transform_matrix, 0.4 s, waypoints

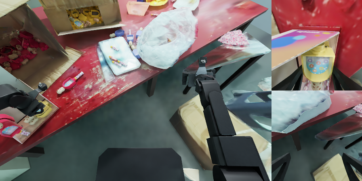R 613 -282 113, 84 -11 -53, -3 -99 16, 99. L 438 509 69, 9 14 -99, -53 -83 -16, 52. Base. Camera 213 23 618, 51 0 -86, 0 -100 -1
right matrix: 0.536 -0.030 0.844 0.613 0.117 -0.987 -0.110 -0.282 0.836 0.157 -0.526 0.113; gripper: 0.099
left matrix: 0.845 -0.527 0.086 0.438 -0.534 -0.834 0.139 0.509 -0.002 -0.163 -0.987 0.069; gripper: 0.052
base: 0.000 0.000 0.000

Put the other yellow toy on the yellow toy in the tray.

right matrix: 0.537 -0.031 0.843 0.613 0.116 -0.987 -0.110 -0.283 0.836 0.157 -0.526 0.113
left matrix: 0.842 -0.533 0.084 0.439 -0.539 -0.831 0.134 0.504 -0.001 -0.158 -0.987 0.065; gripper: 0.062
